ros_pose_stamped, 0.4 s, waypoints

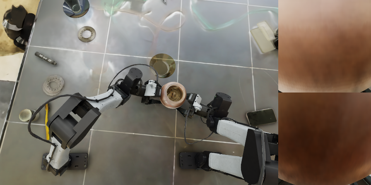R 272 -206 52, 42 85 -31, 90 -44 0, 60. L 296 -133 54, -16 -94 -29, -98 17 -1, 61. Camera 146 -4 772, 22 -3 -97, 0 -100 3
right_pose: {position: {x: 0.2721, y: -0.2056, z: 0.0520}, orientation: {x: -0.686, y: -0.427, z: -0.502, w: 0.309}}
right_gripper: {position: 0.0598}
left_pose: {position: {x: 0.2956, y: -0.1329, z: 0.0538}, orientation: {x: 0.516, y: -0.618, z: 0.383, w: 0.453}}
left_gripper: {position: 0.0607}

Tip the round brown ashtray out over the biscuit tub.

right_pose: {position: {x: 0.2722, y: -0.1930, z: 0.0782}, orientation: {x: -0.636, y: -0.457, z: -0.523, w: 0.335}}
right_gripper: {position: 0.0590}
left_pose: {position: {x: 0.2797, y: -0.1433, z: 0.0772}, orientation: {x: 0.474, y: -0.632, z: 0.392, w: 0.471}}
left_gripper: {position: 0.0594}
